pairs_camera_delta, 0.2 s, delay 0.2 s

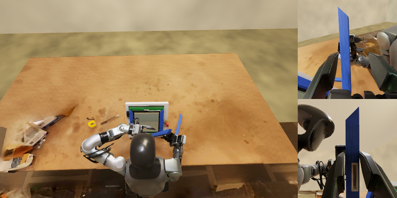R 88 195 742, -57 -50 -65, 24 -86 45, 22. L 23 198 735, 98 16 -9, -19 91 -38, 50. Camera 1034, 0 -55 -84

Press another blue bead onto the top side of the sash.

R: position x=-11 y=+7 z=-18 rotation rx=+4.9 ry=-5.5 rz=-1.8 grip=-22 | L: position x=+1 y=+0 z=-1 rotation rx=-1.2 ry=+0.5 rz=-0.6 grip=+1
